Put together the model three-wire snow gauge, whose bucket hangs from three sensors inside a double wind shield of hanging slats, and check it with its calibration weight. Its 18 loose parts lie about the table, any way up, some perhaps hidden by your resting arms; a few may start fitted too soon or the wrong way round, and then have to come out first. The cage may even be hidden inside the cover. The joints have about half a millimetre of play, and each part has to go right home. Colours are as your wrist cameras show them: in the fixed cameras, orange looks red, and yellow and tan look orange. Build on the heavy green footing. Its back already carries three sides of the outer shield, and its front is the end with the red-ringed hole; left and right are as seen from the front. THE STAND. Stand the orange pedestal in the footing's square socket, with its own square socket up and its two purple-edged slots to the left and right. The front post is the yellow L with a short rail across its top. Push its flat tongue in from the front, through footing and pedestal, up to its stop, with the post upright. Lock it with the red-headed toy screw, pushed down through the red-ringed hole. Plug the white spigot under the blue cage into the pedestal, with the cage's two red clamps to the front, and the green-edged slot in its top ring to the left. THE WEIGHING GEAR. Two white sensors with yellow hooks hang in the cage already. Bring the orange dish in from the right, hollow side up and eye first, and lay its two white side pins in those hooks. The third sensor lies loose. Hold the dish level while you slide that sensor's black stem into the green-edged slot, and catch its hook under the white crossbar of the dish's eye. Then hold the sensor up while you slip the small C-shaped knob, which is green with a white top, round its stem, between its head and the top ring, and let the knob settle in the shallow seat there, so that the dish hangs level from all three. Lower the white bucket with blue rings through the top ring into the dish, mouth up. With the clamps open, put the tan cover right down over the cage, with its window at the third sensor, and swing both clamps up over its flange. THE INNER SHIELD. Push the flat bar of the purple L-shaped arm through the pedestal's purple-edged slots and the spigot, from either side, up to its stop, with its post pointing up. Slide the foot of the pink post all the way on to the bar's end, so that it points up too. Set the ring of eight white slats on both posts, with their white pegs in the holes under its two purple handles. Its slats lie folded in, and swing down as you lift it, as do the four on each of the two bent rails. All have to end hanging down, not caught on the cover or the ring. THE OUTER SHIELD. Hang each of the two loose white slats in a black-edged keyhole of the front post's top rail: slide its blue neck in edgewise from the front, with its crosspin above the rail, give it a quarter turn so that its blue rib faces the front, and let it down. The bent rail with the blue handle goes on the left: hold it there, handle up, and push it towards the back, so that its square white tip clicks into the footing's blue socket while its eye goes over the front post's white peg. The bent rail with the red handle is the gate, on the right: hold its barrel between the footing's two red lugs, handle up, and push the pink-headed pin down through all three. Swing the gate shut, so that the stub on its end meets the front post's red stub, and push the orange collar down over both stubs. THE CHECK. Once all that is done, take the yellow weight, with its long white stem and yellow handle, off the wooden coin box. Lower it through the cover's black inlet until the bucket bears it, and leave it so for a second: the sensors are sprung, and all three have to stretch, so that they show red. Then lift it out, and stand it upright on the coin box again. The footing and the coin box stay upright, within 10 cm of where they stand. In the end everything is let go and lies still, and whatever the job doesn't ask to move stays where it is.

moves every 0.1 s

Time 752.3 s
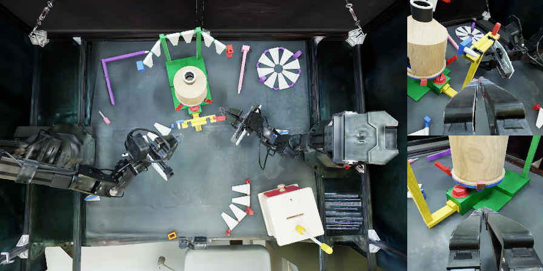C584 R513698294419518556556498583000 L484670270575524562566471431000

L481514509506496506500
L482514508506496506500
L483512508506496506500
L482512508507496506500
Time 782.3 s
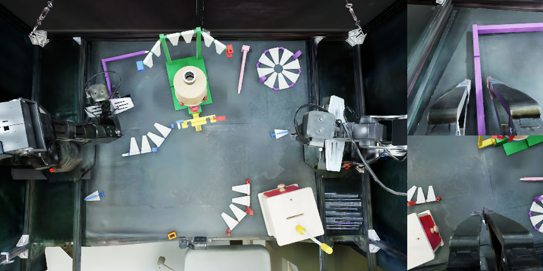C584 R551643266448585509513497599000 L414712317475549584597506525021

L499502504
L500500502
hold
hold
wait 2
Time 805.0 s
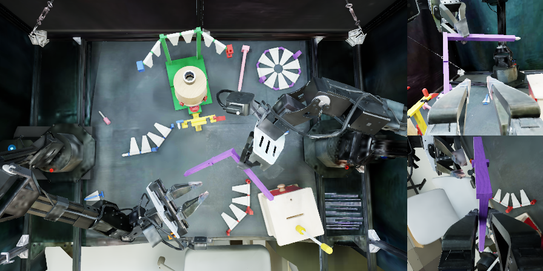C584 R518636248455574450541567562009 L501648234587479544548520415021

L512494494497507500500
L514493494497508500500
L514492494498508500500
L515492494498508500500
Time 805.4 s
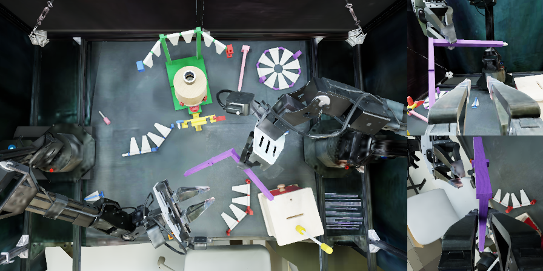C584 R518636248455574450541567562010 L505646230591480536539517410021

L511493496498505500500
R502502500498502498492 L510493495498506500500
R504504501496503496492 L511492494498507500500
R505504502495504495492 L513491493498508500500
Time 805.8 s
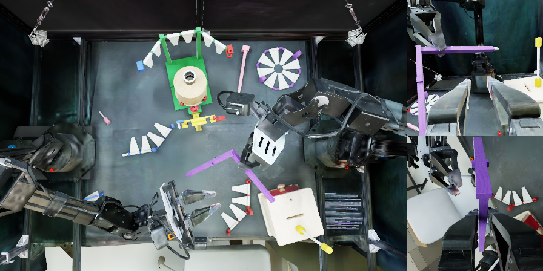C584 R519637247457574448544567560010 L509644227594481528531516406021

R505505502494504495492 L513491493498508501500
R505505504495505495492 L513491492498509501500
R505505505494505494492 L512490492499509501500
R506504505494505494492 L512489492499509501500
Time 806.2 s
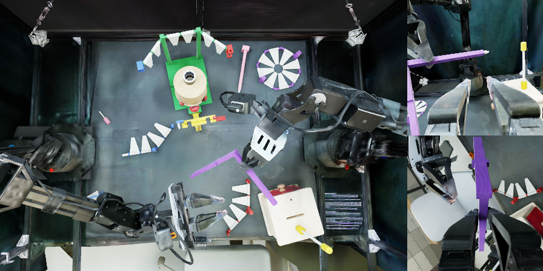C584 R521638247460573445551568553010 L513642224597484517520514403021

R506504505494505494492 L512489491499510502500
R506505505494505494492 L512489492500510502500
R505504504495505495492 L509491495500507501500
R505504504494506494492 L509490494501508502500
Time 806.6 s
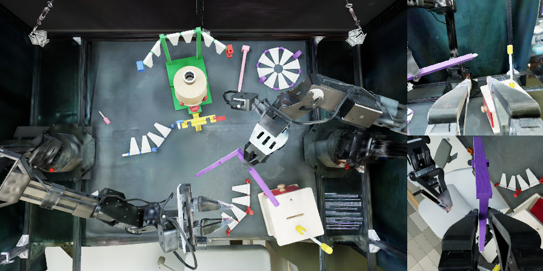C584 R522640248462572442559567545010 L517639220599486506508514401021

R506504504493506493492 L510489492501510503500
R507504505492506492492 L511488492501511504500
R506504505494505494492 L508489496501509503500
R507505504491507491492 L507490496504511506500
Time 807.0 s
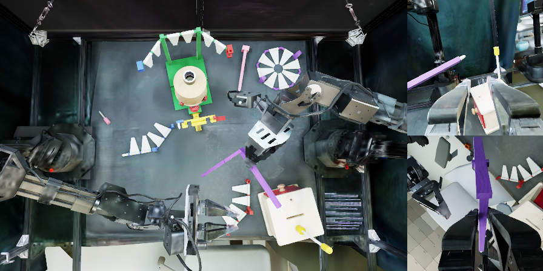C584 R524642248465571439567565537010 L519637217599491494496516401021

R509506504488509488492 L508489496507514509500
R511506504487510487492 L507491504509513513500
R512506504486510487492 L504494512512511514500
R510504504488508489492 L501497517511506512500
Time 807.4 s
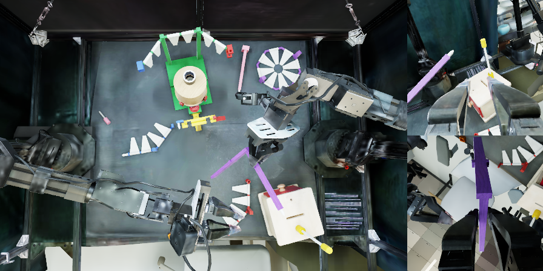C584 R528644249468567433580557519010 L521636216597507477476523406021

R508502504490507491492 L499498519509503510500
R506502503492506492492 L498499519508501509500
R506502503493505493492 L498498518507501508500
R505501503494505494492 L499497519506499507500
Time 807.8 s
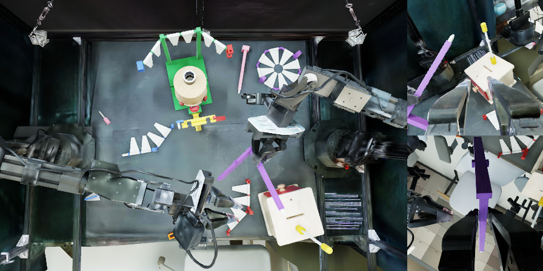C584 R530645249470562428587549507010 L520637222594524475469530410021

R504501504494505494492 L499497519505498506500
R504501503494504495492 L498497520505497505500
R504501504494504495492 L498497521506497505500
R505501503494504495492 L498497521507497505500
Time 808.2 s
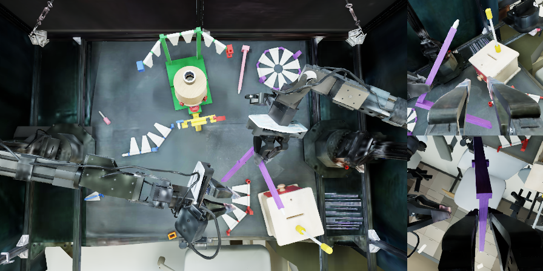C584 R531645249471560425590545501010 L519637227592532478468532411021

R504501503495504495492 L499497518505498504500
R504501503495503496492 L498497518504497504505
R504500503495503496492 L498496519503497503505
R503500503495504495492 L497497520504496503500
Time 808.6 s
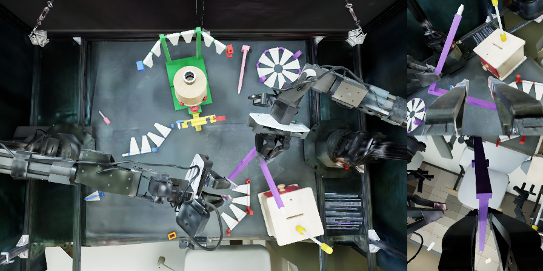C584 R533646249472557423592539495010 L518638233590539483468536412025

R503500503495504495492 L497496521504496503500
R504501503495503496492 L497496520504496504500
R504500504495503496492 L498496520503496504500
R504500503495503496492 L498496518502496503500
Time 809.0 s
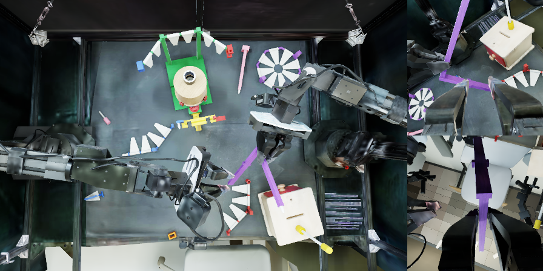C584 R534646249472554421594534490010 L516638239589545489469539413025

R503500503495503496492 L497496518502496503500
R503500503495503496492 L497495518502496503500
R503500503496504496492 L496495519503495503500
R503500503496504495492 L496496520503495503500
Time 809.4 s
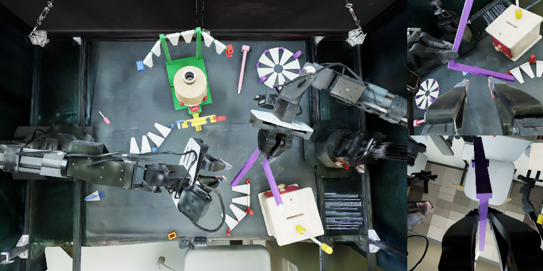C584 R535646249472552419595528486010 L514638244587550494471541414025

R503500503495503496492 L496496520503495503500
R504499503495503496492 L496495520502495503500
R503499504495503496492 L496495520502495503500
R502499503496503497492 L497496516502496502500
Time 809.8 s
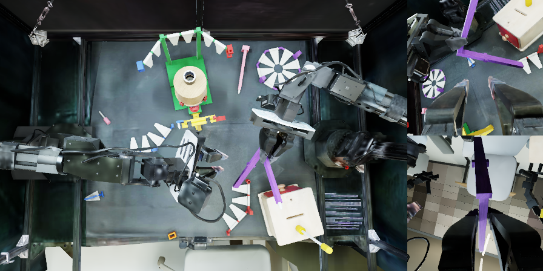C584 R536646250472549417596523482010 L512638250584554501473544414025

R502500503492505493492 L499496509
R502501504488507489492 L501497505
R500502505484508487492 L501496503
R497503506484508487492 L501496502
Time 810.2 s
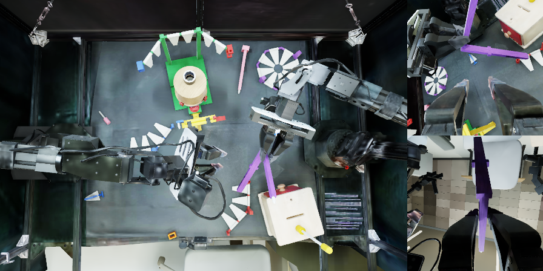C584 R536647250472541413596507472010 L512638251584554502473544415025

R493504506485508487492 L501496502
R491505505486507489492 L501497502
R491504504488506491492 L501498502
R491504505491505493492 L501499502
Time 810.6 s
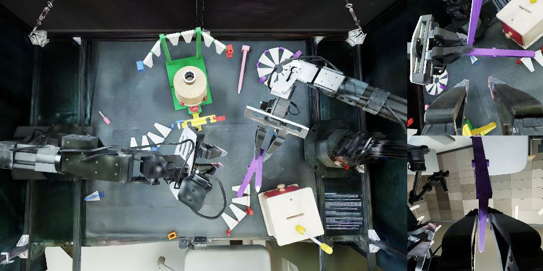C584 R533649251470532410593490466010 L512637252584554502474544414025

R491504505492504494492
R492505504493504494492
R493504504494504495492
R494503503494503495492
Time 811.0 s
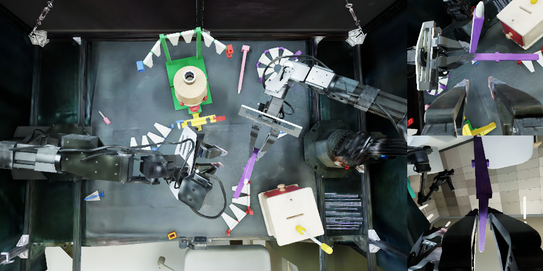C584 R530650252469528409591482463010 L512637252584554502474544414025

R495503502495502496492
R497502501496502497492
R497501502497502497492
R497502502496502497492
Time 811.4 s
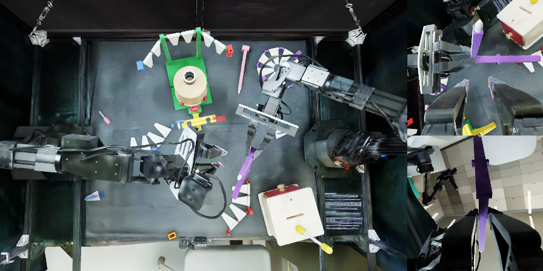C584 R528651252468525409589477462010 L512637252584554502474544414025

R497502502496501497492
R497502501497501497492
R497501501497501497492
R497500501497501498492
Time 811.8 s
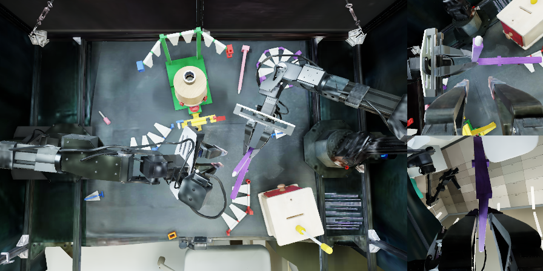C584 R527653253467523408588472461010 L512637252584554502474544414025

R497500500497501498492
R497501500497501498492
R496501500497501497492
R496501500497501497492
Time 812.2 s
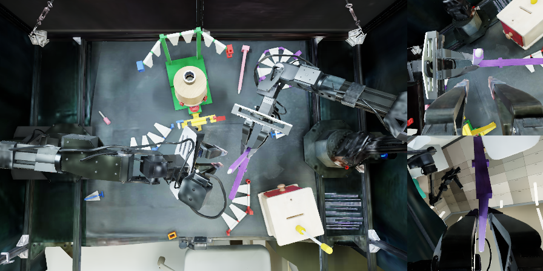C584 R526654253466521408586468461010 L512637252584554502474544414025

R497501499497501498492
R497500500497501498492
R498499500497501498492
hold
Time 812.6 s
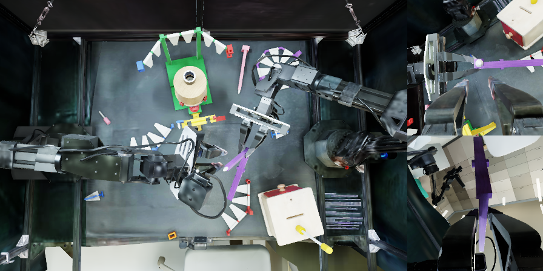C584 R524654253465520408585465460010 L512637252584554502474544414025

R500498499
hold
R501498499
R501498499
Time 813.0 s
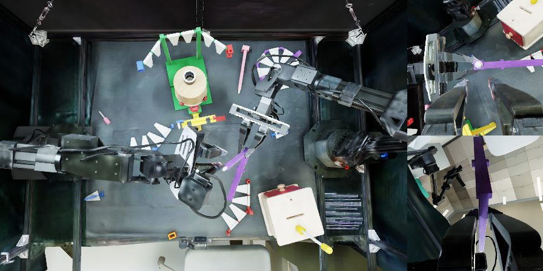C584 R524654253465519408585464460010 L512637252584554502474544414025

hold
hold
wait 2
L508506501
L515511501499500499500
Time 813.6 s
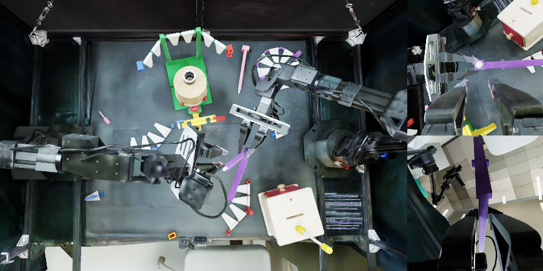C584 R524654253465519408585464461010 L513637252585553502475544414025

L518514500
L514513500
L512511499
L512509499
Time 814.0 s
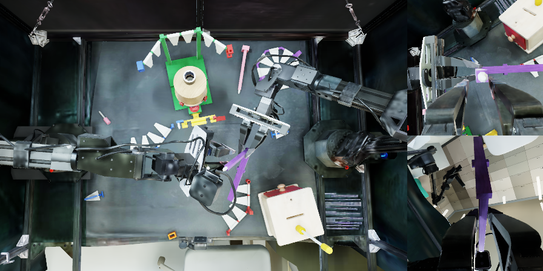C584 R524654253465519408585464461010 L518641253585553502475543413025

L511509499
L508507499
L507506499
L508506499
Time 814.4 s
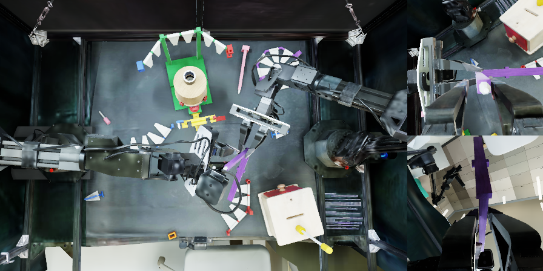C584 R524654253465519408585464461010 L520642253585553502475543413025

L508507499
L508508499
L506505499
L504504499
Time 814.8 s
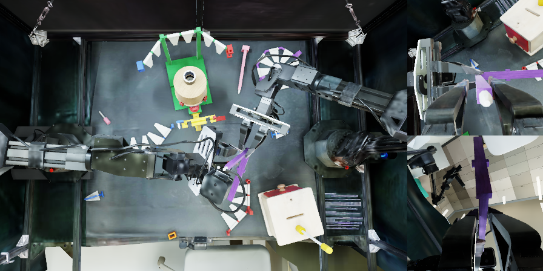C584 R524654253465519408585464461010 L522643253585553502475543413025

L502503499
L502503499
L502503499
L502503499
L501502499
L501502499
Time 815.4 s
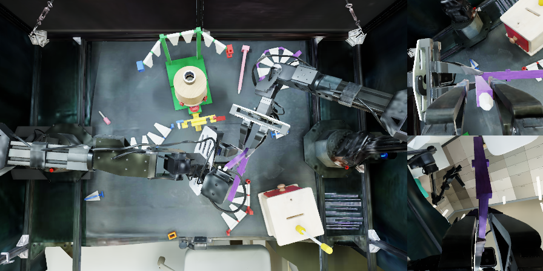C584 R524654253465519408585464461010 L522644253585553502475543413025

hold
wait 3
L500500499500500500475
L500500499500500500475
L499500499499500500487
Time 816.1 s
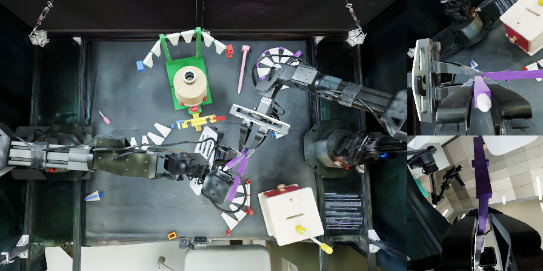C584 R525654253465519408585464461010 L522644253585553502475543413010

L500500500500500500491
L500500499500500500491
L500500499500500500491
L500500500
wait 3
R500500500501500501516
R500501500500500500516
R500500500500500500511
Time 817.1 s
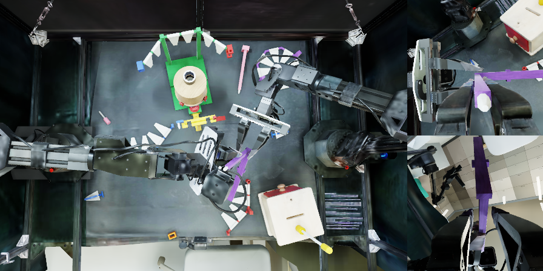C584 R524654253465519408585464461023 L522644253585553502475544414010

hold
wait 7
R502499505
R505498511
R506497515
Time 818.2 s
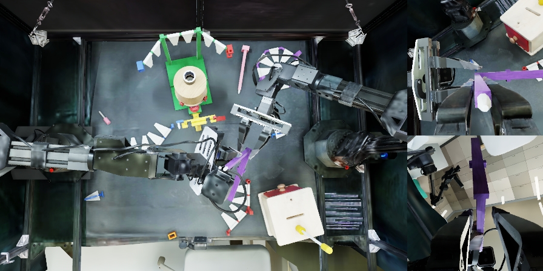C584 R526654254466519408585464462024 L523644253585553502475543414009

R506496520
R505496520
R506498519503500501500
R508499518505499502500
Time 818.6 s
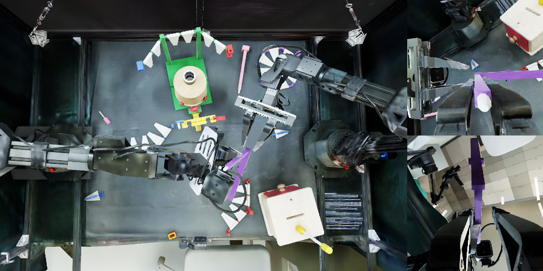C584 R528653259467520408585465462024 L522644253585553502475543414009

R509499518507498503500
R507499514506499503500
R507501506510497505500
R509503499515494508500
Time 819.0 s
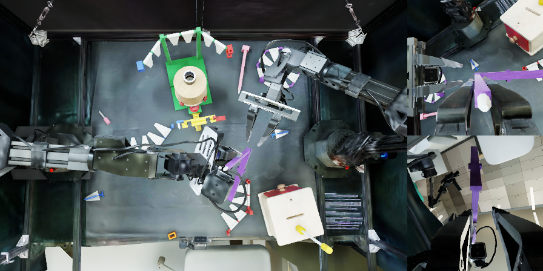C584 R531654261469526409588472462024 L522644253585553502475543414010

R510504497519493510500
R510505496520492510500
R507504496516493508500 L494502503498498502491
R505503498512495505500 L489504504497496504491
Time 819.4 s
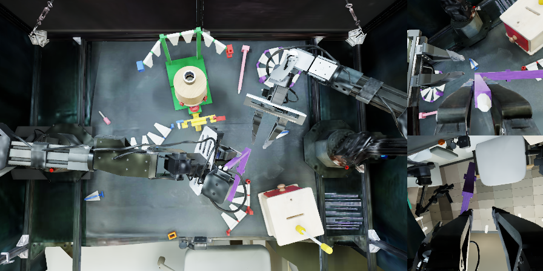C584 R535655260473541413593488466024 L522645253584554502475542413010

R503502499509496504500 L484504506496494505491
R503501500509496504500 L481503507496494505491
R503501500508496505500 L480503507497495505491
R501500501507497504500 L485503505498496504491
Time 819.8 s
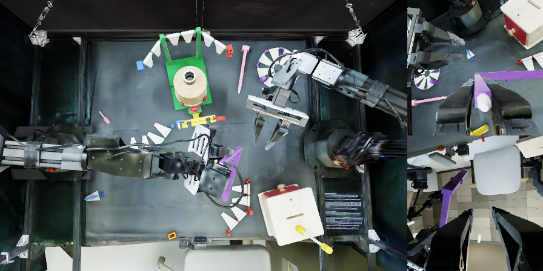C584 R536656259475547415595495469024 L518646254580559505479536409010

R501501501506497504500 L484503506498496504491
R502501501507497504500 L482504507497495504491
R502502501508497504500 L480504508497494505491
R503502501508497504500 L480504508497494505491
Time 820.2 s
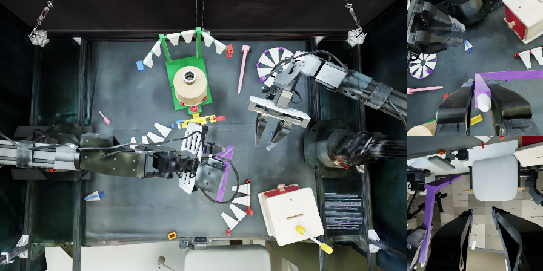C584 R537657259476552418596501472024 L513647256577563507483531406010

R503502501508496504500 L480505508497494505491
R502502501506497503500 L483505507498495504491
R502502501506497503500 L483504508498495504491
R502502501507496504500 L482505508498495504491
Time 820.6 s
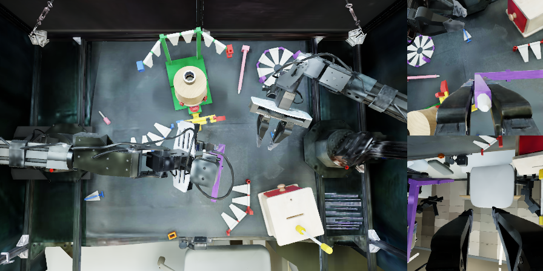C584 R539657259477557421597507476024 L508649257574567509488526404010

R503502501507496504500 L480505509498494505491
R503502501507496504500 L480505510498493505491
R503503502507496504500 L480506510498493505491
R502503501507497503500 L482505509498495504491
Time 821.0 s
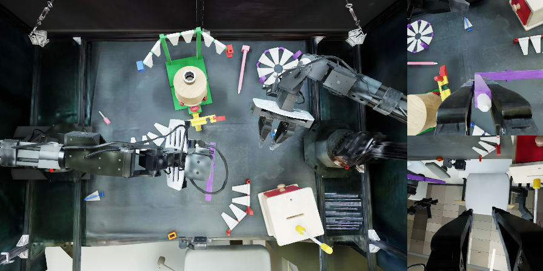C584 R540657259478561424597512481024 L503650258570571511493523403010

R502503501506497503500 L482505509498495504491
R503503502507496503500 L481506509498493504491
R503503502507496503500 L480507509498493505491
R503503502507496503500 L479506509499493505491
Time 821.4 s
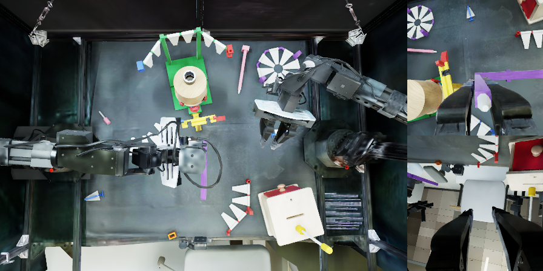C584 R541658260478566428598517487024 L498651261565574514500519402010

R503503502507496504500 L479506509498493505491
R503503502506496503500 L481506509499494505491
R502503502506496503500 L481507509499494505491
R503503503506496503500 L480507509499493505491
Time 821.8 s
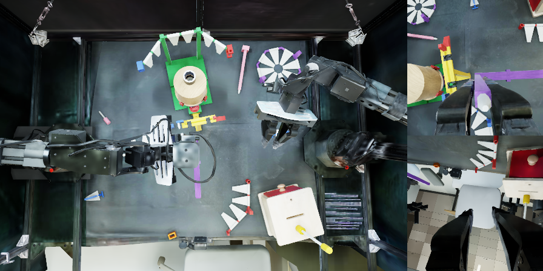C584 R542658260479570432597522492024 L492652262561578517507516401010

R503503503507496503500 L480507510499493505491
R503503503507496503500 L480506510499493504491
R503503503507496503500 L479506510499493505491
R503503503506496503500 L481506509499494505491
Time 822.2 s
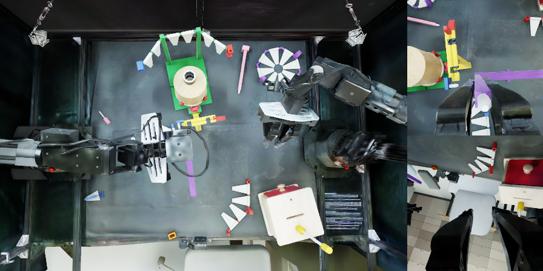C584 R543658261479574436596526499024 L487653264556581519514514402010

R502503503506496503500 L480506510499493504491
R502503504507496503500 L480507510499493504491
R502503504507496503500 L479507510500493505491
R502502504507496503500 L479507509500493505491
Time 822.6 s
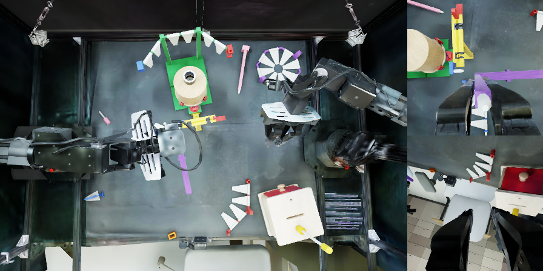C584 R544659262479578441595530505024 L481653265552583521521512403010

R502503504507496503500 L479507509499492505491
R502502504506496502500 L480508509499493505491
R502502504507496502500 L481508509500493505491
R502502504507495503500 L480509510500492505491
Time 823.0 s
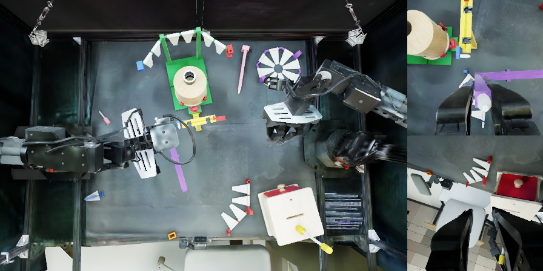C584 R545659262479581445594532510024 L476654267547585523528510405010

R502501505508495504500 L480509511500492505491
R502502505508495504500 L480509511500492505491
R502502505508495503500 L480509512500491505491
R501502504505497502500 L484507509501494504491
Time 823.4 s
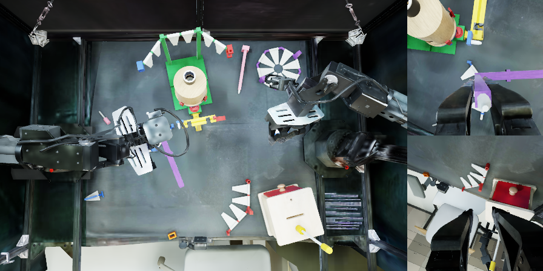C584 R546659263478584451592535519024 L470656269541587526538510408010

R502502505506496502500 L485509511501493504491
R502502506507495503500 L484511512501492504491
R502502507508495503500 L483511514501490504491
R502502507509495503500 L482512515501490504491
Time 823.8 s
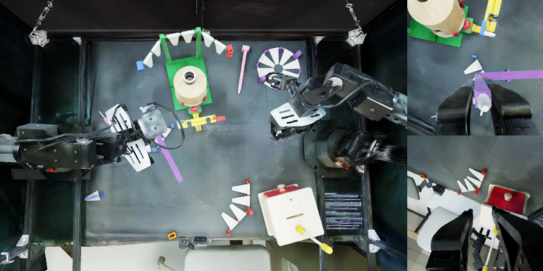C584 R547658265477587456589537527024 L466657272537588529546510412010

R501501506508495503500 L484511513501492504491
R502501506508495503500 L485511513501491504491
R502501507508495503500 L485512515501490504491
R502501507509494503500 L485513516501489504491
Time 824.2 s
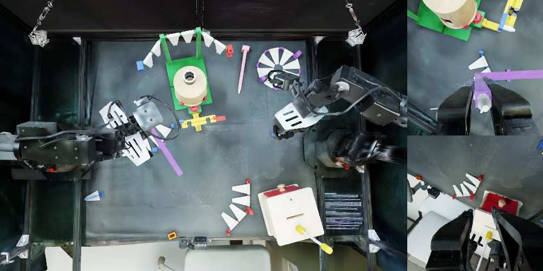C584 R548658266476590463586538535024 L463659275532589533556510418010

R501501507509494503500 L485513517501489504491
R501501506507496502500 L487512514501492504491
R501500507507496502500 L487512514501492504491
R501500508508495503500 L487513515501491504491
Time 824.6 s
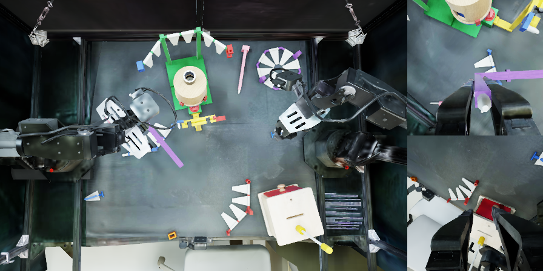C584 R549657267475592469582537543024 L460661279527590535564511424010

R501500508509494503500 L487515516501490504491
R501500509509494503500 L486515517502489504491
R500501507507495502500 L488514514502492504491
R501501507507495502500 L488515513502492504491
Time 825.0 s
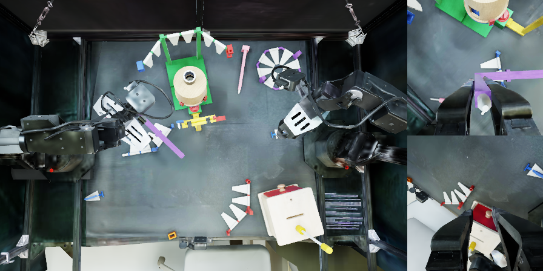C584 R550656269473593475578536551024 L457664283522590538573511432010

R500499508508495502500 L487515514502491504491
R501498509509495503500 L486517516502490505491
R501498509509494503500 L485517516502489505491
R500499508507496502500 L487514513501492505491
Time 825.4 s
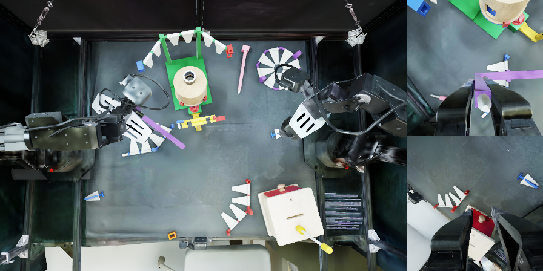C584 R551655271470594482573534559024 L454666287517590541580512441010

R500500508507496501500 L487514513501492504491
R500499509509495502500 L485515514502491504491
R500498509510494502500 L484516515502489504491
R500498509510494502500 L484516515502490505491
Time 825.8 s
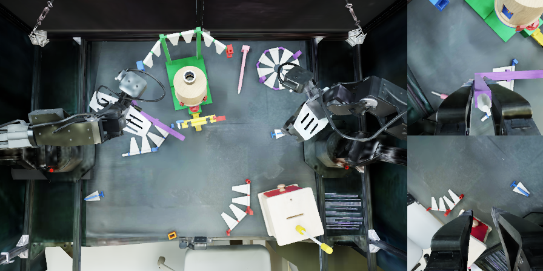C584 R552654273469594489569530566024 L451669290512589543586513451010

R500499508507495502500 L486514512502492505491
R500498508507495502500 L485513512502492504491
R500498510508496502500 L483514512502491504491
R500497511509495502500 L482515514502490505491
